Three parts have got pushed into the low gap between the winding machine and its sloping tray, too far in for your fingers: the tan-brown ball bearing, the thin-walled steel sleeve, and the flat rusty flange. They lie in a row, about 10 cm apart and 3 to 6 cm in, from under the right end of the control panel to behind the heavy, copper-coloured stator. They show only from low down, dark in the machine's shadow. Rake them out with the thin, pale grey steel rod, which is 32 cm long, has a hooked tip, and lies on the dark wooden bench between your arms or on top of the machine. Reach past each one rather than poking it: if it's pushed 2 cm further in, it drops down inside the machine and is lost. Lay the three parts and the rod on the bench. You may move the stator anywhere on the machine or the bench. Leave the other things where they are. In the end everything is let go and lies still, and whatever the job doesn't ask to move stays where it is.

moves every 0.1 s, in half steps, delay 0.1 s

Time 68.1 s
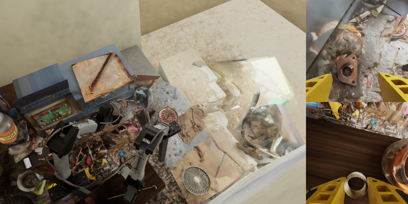C559 R461824309469591528564498577027 L437803408527569567584516449063

R500510483 L485526511497492500500
R499512484 L484524509497492500500
R498514486 L484524509497492500500
R499514487 L484524509496492502500
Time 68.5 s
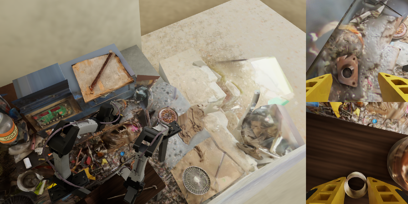C559 R461827308469591528564498577027 L437803408527569567584516449063

R500512490 L485524507496492502500
R500506490 L487520505497494500500
R501502491 L492512501
R501500491 L497506500
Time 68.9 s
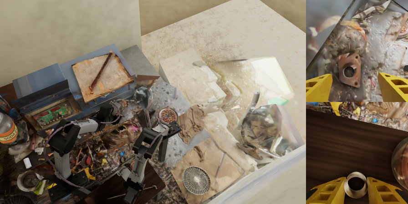C559 R461828308469591528564499577027 L435805409525570567586516451063

R501500491 L500504497
R501500491 L500506497
R501500491 L500504497
R500500493 L500504497
